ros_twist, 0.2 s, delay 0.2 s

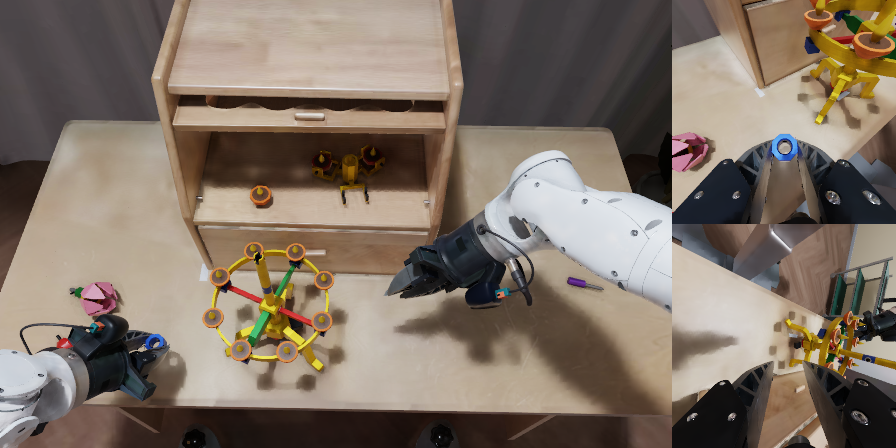R 405 -139 151, -14 62 -77, -18 75 64, 35. L 350 229 87, 51 -38 -77, -59 -81 0, 27. Camera 94 -45 861, 52 -1 -85, -1 -100 0

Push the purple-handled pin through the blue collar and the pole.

right_twist: {linear: {x: 0.009, y: -0.041, z: -0.011}, angular: {x: -0.18, y: -0.05, z: 0.18}}
right_gripper: {position: 0.035}
left_twist: {linear: {x: 0.001, y: -0.023, z: 0.070}, angular: {x: -0.03, y: -0.01, z: -0.17}}
left_gripper: {position: 0.000}
